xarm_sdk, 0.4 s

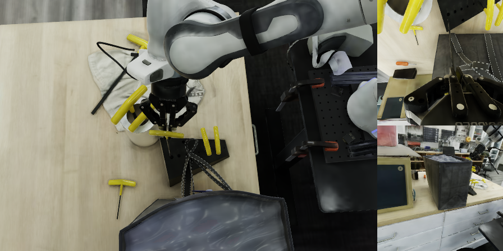R 624 80 263, 13 60 -79, -98 21 0, 6. Camera 600 324 1131, -3 -28 -96, -99 11 0
arm.set_servo_cartesian([623.8, 80.2, 263.3, 179.9, 37.5, -102.0])
arm.set_gripper_position(61)

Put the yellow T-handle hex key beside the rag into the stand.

arm.set_servo_cartesian([625.3, 81.1, 242.2, 179.8, 37.5, -102.1])
arm.set_gripper_position(2)
